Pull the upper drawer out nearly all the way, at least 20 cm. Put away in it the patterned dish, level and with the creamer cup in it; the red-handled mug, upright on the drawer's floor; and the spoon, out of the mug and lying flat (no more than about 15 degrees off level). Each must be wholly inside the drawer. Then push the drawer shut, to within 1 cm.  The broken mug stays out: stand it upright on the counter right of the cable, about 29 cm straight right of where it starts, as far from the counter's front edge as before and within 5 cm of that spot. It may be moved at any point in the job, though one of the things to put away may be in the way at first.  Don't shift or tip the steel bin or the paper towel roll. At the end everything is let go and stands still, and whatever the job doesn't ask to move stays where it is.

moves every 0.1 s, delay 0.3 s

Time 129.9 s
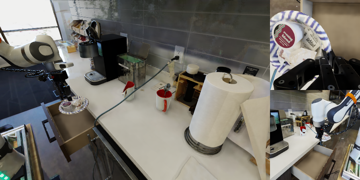C534 R401619401523594473437535569010e353484331

R479541516
R489536515503501500490
R494542514503501501490
R498545514503501501490
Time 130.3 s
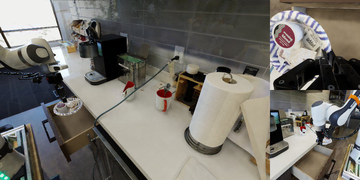C534 R393623402524593472438536569010e354484334

R500550514503501501490
R499554515503501501490
R500556517503502502490
R501557519503502503490
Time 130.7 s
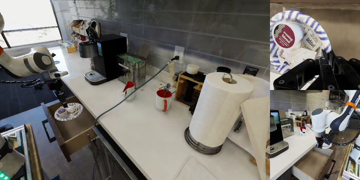C534 R391634403525593472438537569010e363486342

R504558521503502503490
R506559521503502503490
R507558518502502502490e541540549
R507557515502502502490e534541546
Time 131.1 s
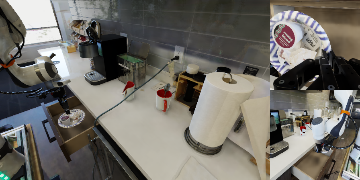C534 R392647402525593473437537569010e376491352

R507553511
R508550508
R506541507
R505534508
